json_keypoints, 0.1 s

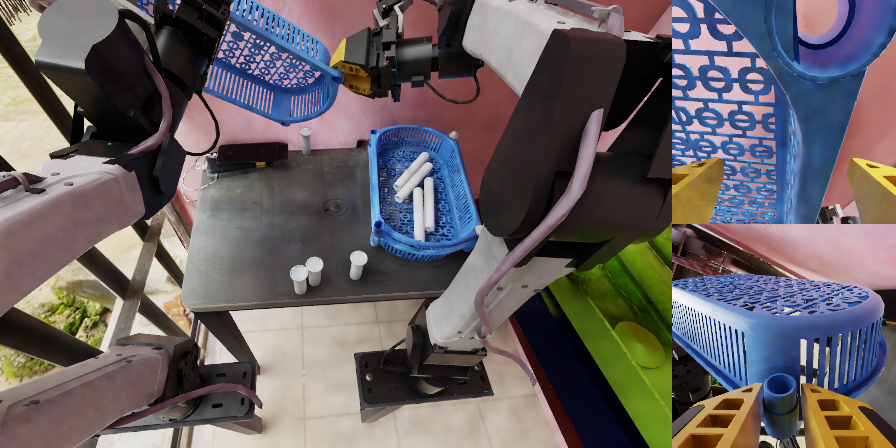R 378 -71 269, 29 93 -24, 38 -34 -86, 22. L 364 102 358, 91 -26 32, -41 -46 79, 76. Camera -88 -10 494, 60 -9 -80, -9 -99 5
{"right": {"points": [343.5, -182.1, 298.2, 369.9, -63.7, 286.9, 385.8, -78.1, 251.0]}, "left": {"points": [254.8, 133.6, 319.4, 344.4, 80.2, 395.7, 383.7, 124.3, 320.0]}}

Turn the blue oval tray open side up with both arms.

{"right": {"points": [343.4, -182.1, 298.3, 374.0, -67.5, 277.6, 381.6, -74.3, 260.5]}, "left": {"points": [253.5, 134.4, 321.3, 343.3, 81.3, 397.5, 382.5, 127.3, 323.0]}}
